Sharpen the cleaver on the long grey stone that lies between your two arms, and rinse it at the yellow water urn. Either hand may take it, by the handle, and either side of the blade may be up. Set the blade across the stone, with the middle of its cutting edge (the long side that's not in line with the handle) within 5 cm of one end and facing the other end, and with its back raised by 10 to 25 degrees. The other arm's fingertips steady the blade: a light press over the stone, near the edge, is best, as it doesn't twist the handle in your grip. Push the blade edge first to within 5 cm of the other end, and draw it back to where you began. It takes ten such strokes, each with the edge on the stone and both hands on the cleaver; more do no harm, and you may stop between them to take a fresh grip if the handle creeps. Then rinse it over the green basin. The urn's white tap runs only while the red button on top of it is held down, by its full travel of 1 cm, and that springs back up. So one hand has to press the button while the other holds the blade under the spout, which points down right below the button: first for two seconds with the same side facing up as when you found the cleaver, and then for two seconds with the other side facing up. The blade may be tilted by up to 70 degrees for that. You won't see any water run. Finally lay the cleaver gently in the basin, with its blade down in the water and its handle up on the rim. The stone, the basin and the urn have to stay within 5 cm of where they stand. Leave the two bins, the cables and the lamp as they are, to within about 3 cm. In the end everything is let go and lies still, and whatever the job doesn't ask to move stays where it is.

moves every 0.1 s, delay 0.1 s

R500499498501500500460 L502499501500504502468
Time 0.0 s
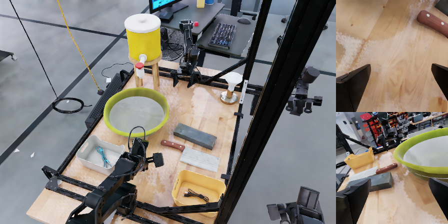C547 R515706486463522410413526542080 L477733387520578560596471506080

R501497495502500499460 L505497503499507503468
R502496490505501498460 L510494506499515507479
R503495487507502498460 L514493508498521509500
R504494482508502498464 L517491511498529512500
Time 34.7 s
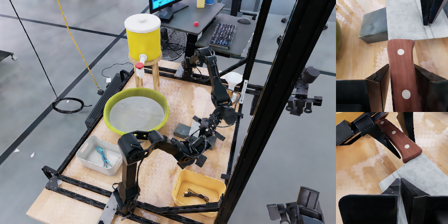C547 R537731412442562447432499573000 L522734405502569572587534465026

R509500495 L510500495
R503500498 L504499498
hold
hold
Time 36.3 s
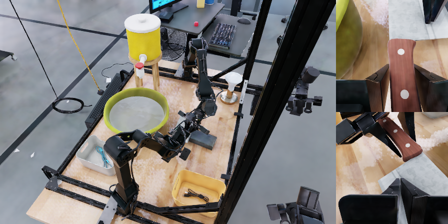C547 R515731423444562445430500571000 L499734415500570571589533468026

R479501511501498501500 L477500510
R484501509 L482500508501498500490
R497500502 L496500501
R507500496500501499500 L509500495500500500490
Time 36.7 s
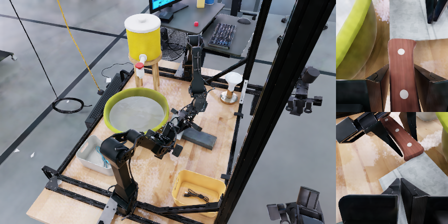C547 R509731426445562444428499570000 L493734418498569572589534470025

R518499490 L520499490
R523499488500501499500 L525500488500502500490
R525499488500502500500 L527500487
R525499487 L527500487500502499490
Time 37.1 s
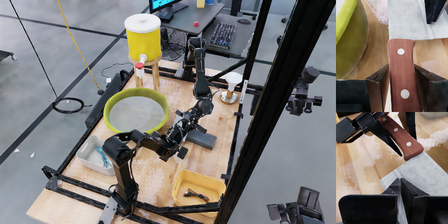C547 R517731422444562445429499571000 L501734414499569572589534469026

R525498487 L527500487
R525499487499501500500 L527500487500502500490
R525499487499502499500 L527500487
R526499487 L526500488499502500490
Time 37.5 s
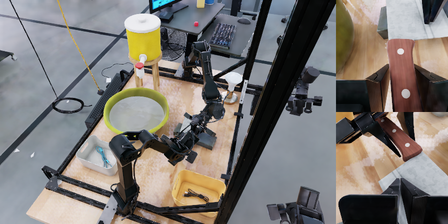C547 R527731417443562446431500572000 L512734409500569572588535466026

R525498487500502499500 L527499488
R525499487 L527499487500502499490
R522499489 L523499489
R517499491499501500500 L518500491
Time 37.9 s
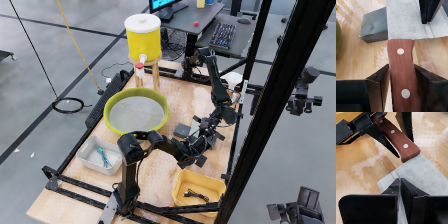C547 R537731412442562447432500573000 L522734405503569572587534464025

R503501499 L503499498
R492501504 L491499505
R482502509500499500500 L479500510
R478502511 L475500512500498501490
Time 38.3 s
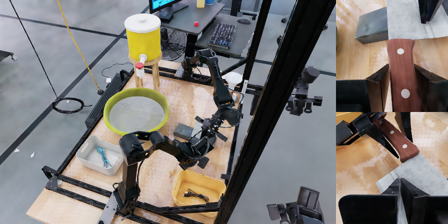C547 R535731413442561447433500574000 L521734405503569572587534464025

R475502513501498500500 L473500513
R476501512 L473499513500498500490
R475502513501498501500 L472500513
R475501513 L473499513501498500490
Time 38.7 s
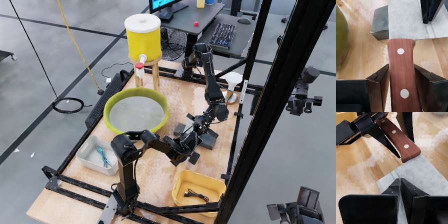C547 R525731418443561446431500573000 L510734410501570571588534465025

R476502514 L473499513
R475502513500499500500 L473500513500498500490
R475502513500498500500 L473501512500498501490
R475502513 L473500512
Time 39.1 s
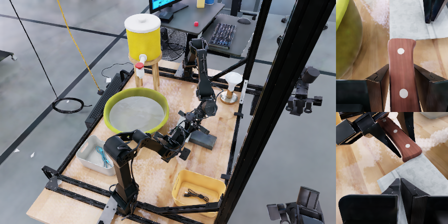C547 R515731423444561445430500571000 L499734415500570572588534467025

R479501511501498500500 L476500511500498501490
R483501509 L481500508
R493501505 L490500504
R498501502 L497499501
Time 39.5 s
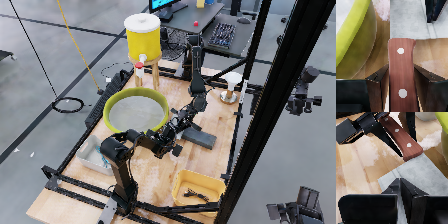C547 R508731426445562444429500570000 L492734418498570571589534469025

hold
hold
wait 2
R506501498 L506501498
R512500495 L512502496
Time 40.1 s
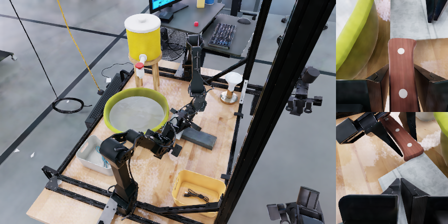C547 R509731426445562444428499570000 L492734418498570572589534469025

R519500490500501500500 L520501493500501499490
R523499488 L525501489
R525499487499502499500 L527501487500502500490
R526499487 L528500487
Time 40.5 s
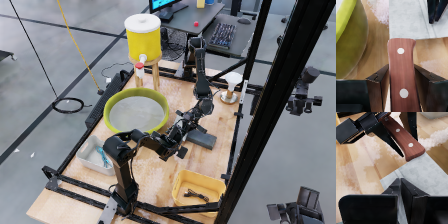C547 R518731422444562445429499571000 L501734415499569572589534469025

R525498487 L527500487500502500490
R526499487500501500500 L527500487
R526500487500502500500 L527500487499502499490
R525499487 L527500487
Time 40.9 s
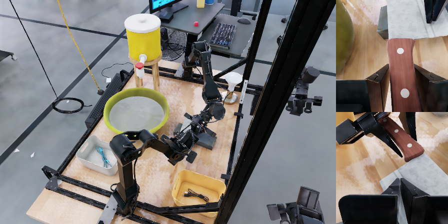C547 R528731417443562446431499572000 L512734410500570572588535466025

R525498487 L527500487500502499490
R525499487500501500500 L528500487
R521499489 L523500489
R517499491500502499500 L519499492500501500490
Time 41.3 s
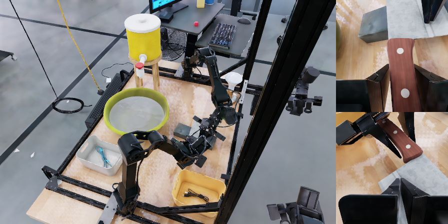C547 R538731412442562447432500573000 L522734405502570572587534464025

R503500498 L503499499
R492501504 L491499505
R482501509499499500500 L480500510500499500490
R478501511 L475500512501498500490
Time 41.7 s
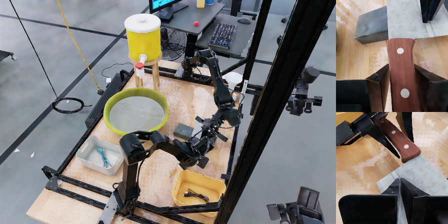C547 R536731413442561447433500574000 L521734406503570572587534463025

R475502513500498501500 L473500513
R476501512 L472500513500498500490
R476502512 L473500513
R476501512501498500500 L473500513500498500490
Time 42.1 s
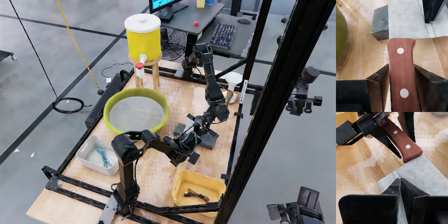C547 R526731418442561446431499573000 L510734411501570571588533466025

R476501513 L472501513
R475501513 L473500513500498500490
R476501513500498500500 L472500513500498501490
R476502513 L473500513500498501490
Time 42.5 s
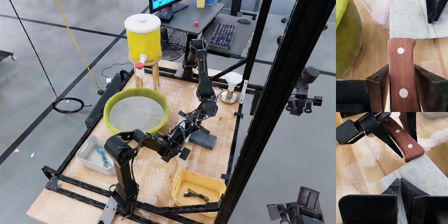C547 R515731423443561445430499572000 L499734416500570572588534468025

R480502511 L477500511
R484500509 L481500508500499500490
R496500502 L496500501
R508500496 L510501494
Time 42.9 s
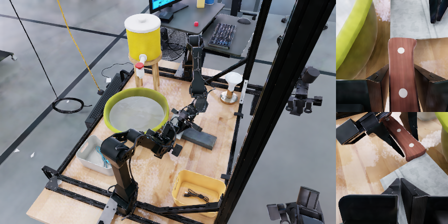C547 R509731426444562444429499571000 L492734419498570572589534469025

R518498490 L521500490500501500490
R524499488 L525500488
R526499487500501499500 L527500487500502499490
R525499488 L527500487
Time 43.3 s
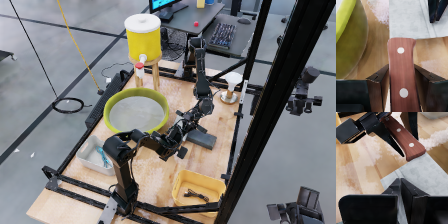C547 R518731422444562444429499570000 L501734414499570572588534468025

R525499488500502500500 L527500488500502500490
R524500487 L528500488
R525499487499502500500 L527500488500502499490
R525499487 L528499487
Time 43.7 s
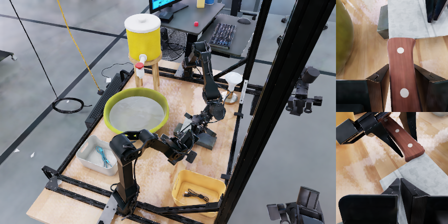C547 R528731417443562446430499572000 L512734410500570572587534466025

R525499487500502499500 L528499487500502499490
R525499487 L527499487
R521499490 L523499490
R517499492500501500500 L519499492
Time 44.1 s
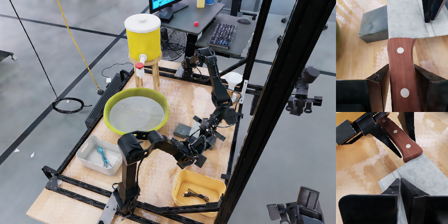C547 R538731412442562447432500573000 L522734405502570572587534464025

R508500495 L510500496
R503500498 L503500499
hold
hold
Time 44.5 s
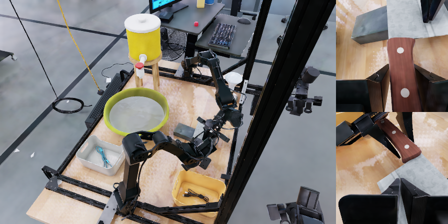C547 R540731411442562447433500574000 L525735404502570572587534464025

hold
R496501502 L492499503
R492501504 L485498505
R484502509500499500500 L478499509
R481501511 L475499512501499501490
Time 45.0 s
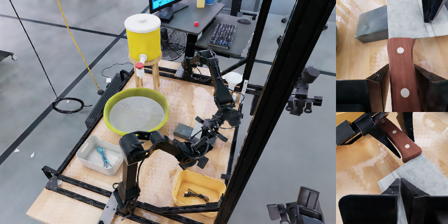C547 R536731413441561447433499574000 L520734406502570571587534464025

R477502513500498500500 L473500513500498500490
R475501512 L473499513500498500490
R475501513500498500500 L473500513500498500490
R476501513 L474500512
